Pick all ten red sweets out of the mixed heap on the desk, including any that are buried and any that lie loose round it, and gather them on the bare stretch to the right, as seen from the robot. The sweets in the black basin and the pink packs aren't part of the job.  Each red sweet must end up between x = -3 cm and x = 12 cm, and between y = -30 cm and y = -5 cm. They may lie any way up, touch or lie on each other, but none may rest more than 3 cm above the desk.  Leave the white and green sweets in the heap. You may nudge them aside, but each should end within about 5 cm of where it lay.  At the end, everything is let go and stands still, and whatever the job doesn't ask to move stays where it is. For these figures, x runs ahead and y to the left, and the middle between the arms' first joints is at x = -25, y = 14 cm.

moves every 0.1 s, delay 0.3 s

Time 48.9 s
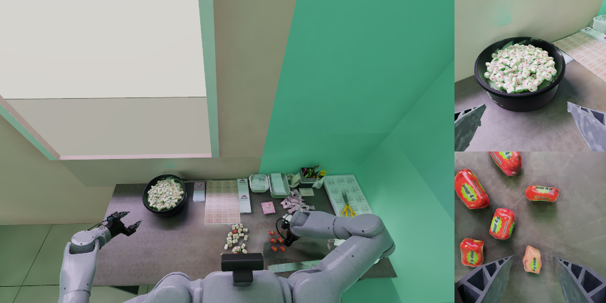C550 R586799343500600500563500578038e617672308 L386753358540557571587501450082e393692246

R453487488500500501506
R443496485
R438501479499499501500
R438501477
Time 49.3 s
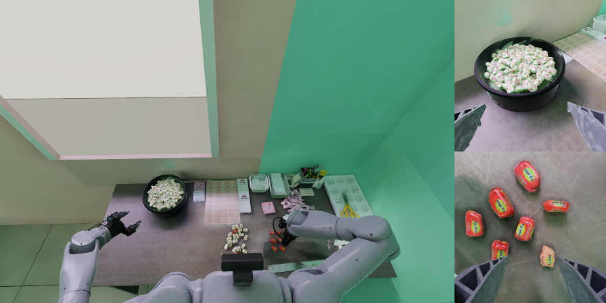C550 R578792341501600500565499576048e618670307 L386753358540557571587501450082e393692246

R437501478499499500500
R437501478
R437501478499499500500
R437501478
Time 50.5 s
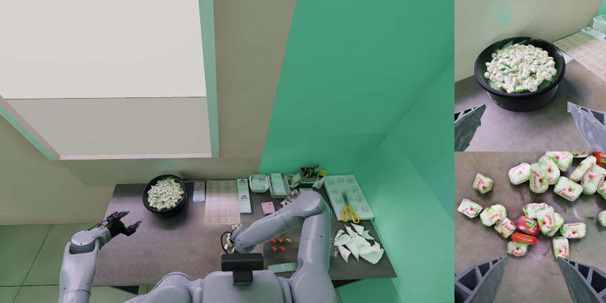C550 R516791322500600501569499573048e581683336 L386753358540557571587501450082e393692246

hold
hold
hold
hold
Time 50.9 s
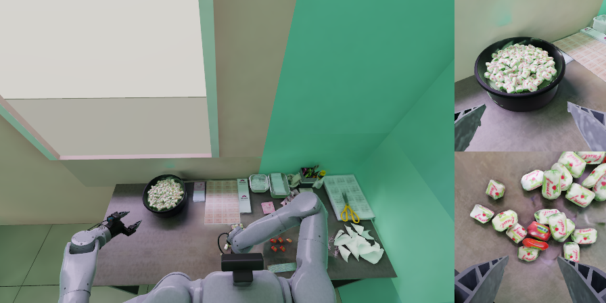C550 R514791321500600500569500573048e579685337 L386753358540557571587501450082e393692246

hold
R500504501500501500507
R501508501500502500507
R501509500499501500491
R501509499499501500488
R500508499500500500493
R500507498
R500506499
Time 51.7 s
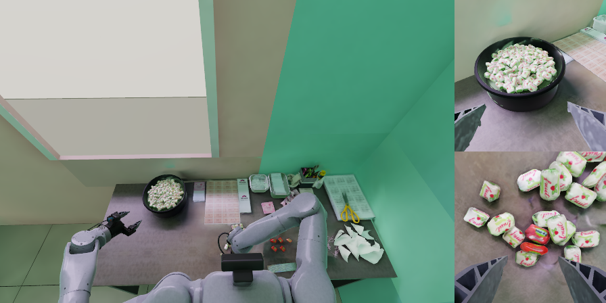C550 R514794322500600500570500571047e578687337 L386753358540557571587501450082e393692246

R501506499
R501505499
R500505499
R500504499
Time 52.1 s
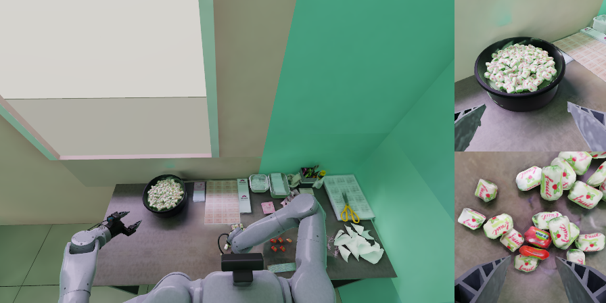C550 R514797321500600500570500571043e578689337 L386753358540557571587501450082e393692246

R500504499
R500503499
R500503499
R501502499500500500460
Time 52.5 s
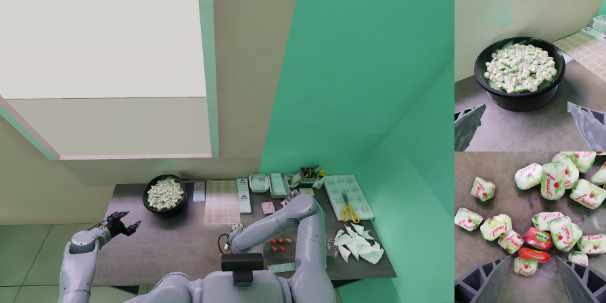C550 R514798321500600500570500571043e577690337 L386753358540557571587501450082e393692246

R501501500500500500460
R500500500500500500471
R500500499499500500471
R500500499499500500471
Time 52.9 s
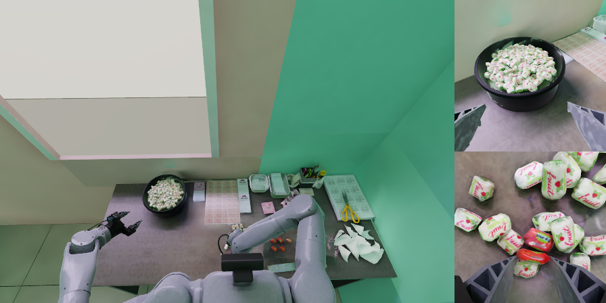C550 R514799321500600501570500571031e577690337 L386753358540557571587501450082e393692246

R500493500
R500485500
R500478501
R500476501
R500485501
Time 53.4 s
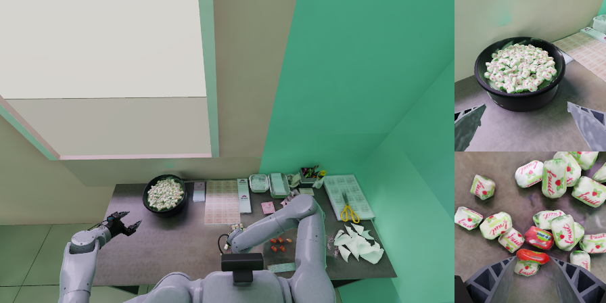C550 R514798321500600500570500571031e577689337 L386753358540557571587501450082e393692246

R500495501
hold
hold
R510499504500501500490
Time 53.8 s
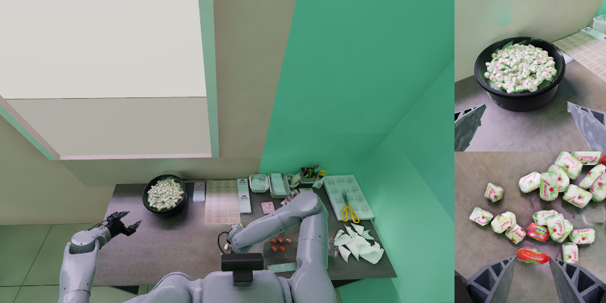C550 R513791321500600500570500571031e579685337 L386753358540557571587501450082e393692246

R519499508500502500490
R534500515500504500490
R544500519500505500490
R555499525500506499490
R561499528500506499490
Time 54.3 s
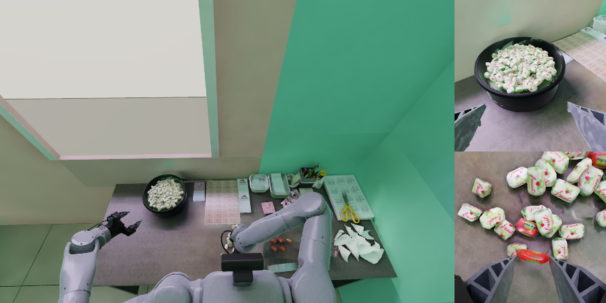C550 R519791323500600500571500570031e584683335 L386753358540557571587501450082e393692246

R564499530501507500490
R564499530501508500490e545494461
R564499530500509499490
R564500530500509500490
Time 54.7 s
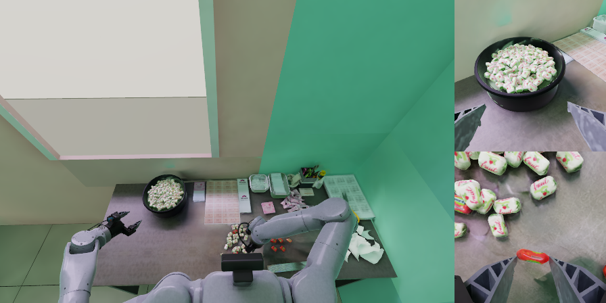C550 R540791333500600500574501567031e601679325 L386753358540557571587501450082e393692246

R565499530501508500490
R565499529501507499490
R553505524500507499490
R543510519500507499490e500496500
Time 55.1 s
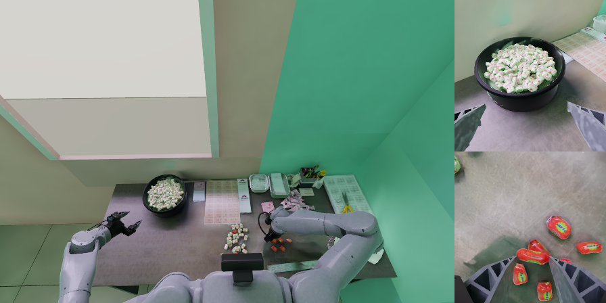C550 R564791344499600500580501560031e615676312 L386753358540557571587501450082e393692246

R525516510500504500490e495498508
R512518506500503499490
R502514501
R501510499
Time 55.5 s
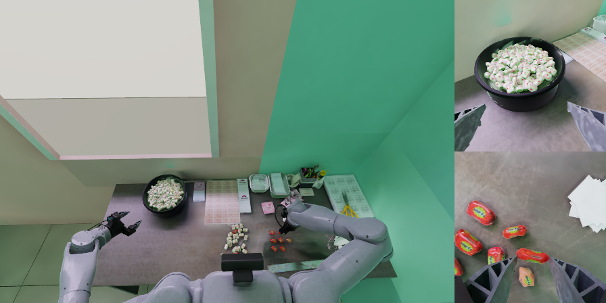C550 R584794353499600500585501553030e618676307 L386753358540557571587501450082e393692246

R500504500500500500514
R499501501500500500511
R499500501500500500509e497496504
Re497496504
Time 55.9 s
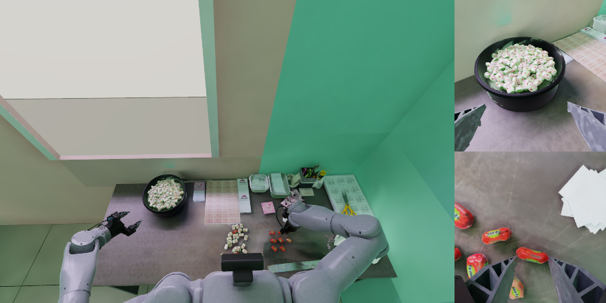C550 R586799353500600500586500551030e617677310 L386753358540557571587501450082e393692246

hold
hold
hold
hold
